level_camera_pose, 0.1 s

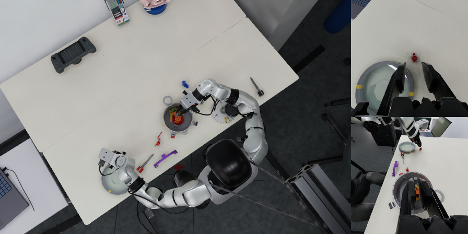R 6 1274 273, -67 51 -55, -64 -1 77, 8. L -294 1388 99, -55 80 25, 40 -2 92, 32. Camera 1440, -1 98 20, 100 1 0
R501819318433551445436499577008 L426847275445580525540498592032

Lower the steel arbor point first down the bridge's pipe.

R501821318433551446437499577000
